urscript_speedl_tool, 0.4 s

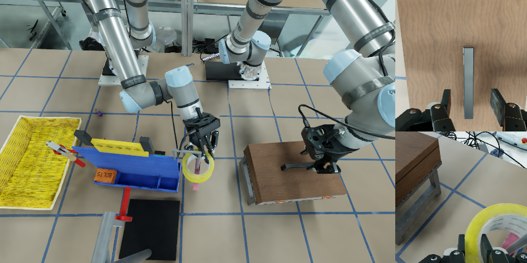R 75 626 238, 37 73 -58, -82 -3 -57, 22. L 388 553 210, -1 100 0, -9 0 100, 49. Camera 813, 5 87 49, 100 -5 0

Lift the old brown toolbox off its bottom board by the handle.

speedl(in_tool([0.001, -0.001, -0.045, 0.00, 0.00, 0.00]), a=5) # right
rq_move(142) # right
speedl(in_tool([0.000, 0.000, 0.000, 0.00, 0.00, 0.00]), a=5) # left
rq_move(109) # left
